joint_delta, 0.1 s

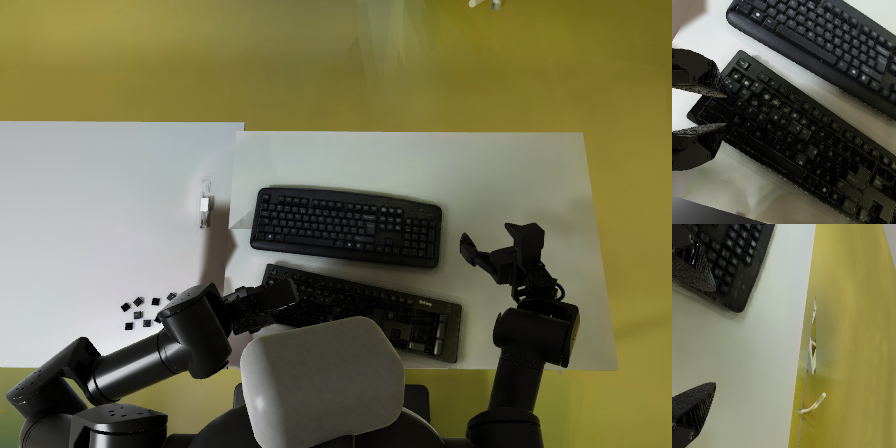R joints 7 -8 -19 -115 11 46 43, 479 -343 121, 77 21 -59, 25 -97 -2, 92. L joints -17 48 -49 -142 13 87 -18, 307 127 91, 28 -25 -93, -92 -36 -17, 28. Camera 69 -24 1301, 33 1 -94, 1 -100 -1

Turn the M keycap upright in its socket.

L337474334567494503446499
